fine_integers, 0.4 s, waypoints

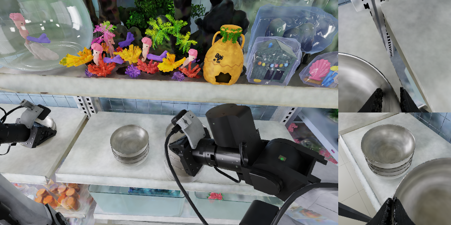R 183 -35 180, 53 65 -55, 76 -65 -3, 4. L 336 391 76, 63 -34 -70, -49 -87 -2, 20. Camera -83 -4 555, 73 -5 -68, -5 -100 2
18315,-3535,17985,-22292,-10124,-11791,450,33599,39119,7618,26498,-7054,11141,2041

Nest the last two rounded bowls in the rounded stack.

18315,-3535,17985,-22315,-10174,-11877,3358,32459,36170,10618,26444,-7115,11129,0
